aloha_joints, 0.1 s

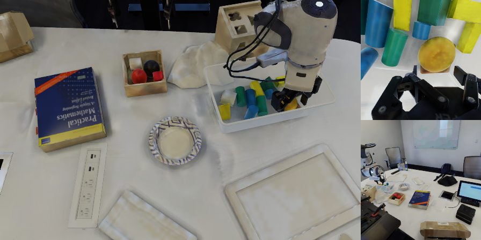R joints 33 72 7 -77 -12 159 20, 570 477 30, 13 16 -98, -40 91 10, 76. Camera 986 145 749, -46 -1 -89, -1 100 -1
[0.571, 1.249, 0.128, -1.337, -0.203, 2.783, 0.356, 0.86]

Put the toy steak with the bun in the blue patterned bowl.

[0.573, 1.265, 0.130, -1.320, -0.204, 2.776, 0.354, 0.87]
